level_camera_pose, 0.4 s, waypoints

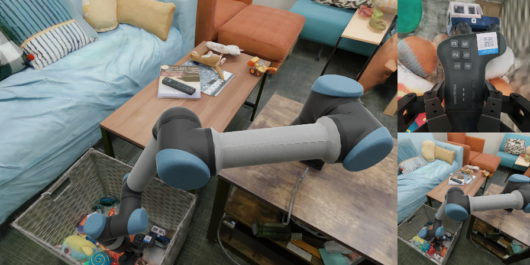R -187 1081 361, 33 94 3, 86 -28 -43, 53. Camera 725, 5 71 70, 100 -7 0
R453770340533594503586472457053

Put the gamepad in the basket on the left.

R453771340533594503586472457014
